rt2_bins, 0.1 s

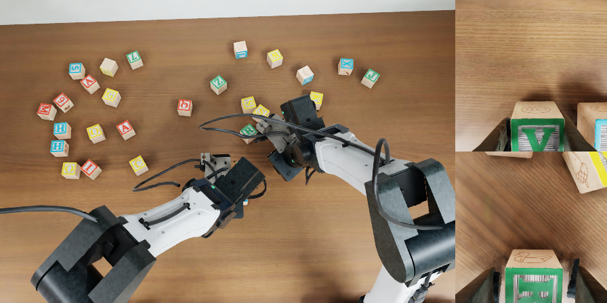R 355 -109 17, 23 21 -95, 65 -76 -1, 47. L 264 37 22, 33 2 -94, 2 -100 -2, 29. Camera 32 18 912, 36 0 -93, -3 -100 -1

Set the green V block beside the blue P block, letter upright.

0 128 128 128 128 128 128 140 128 128 128 128 128 128 206
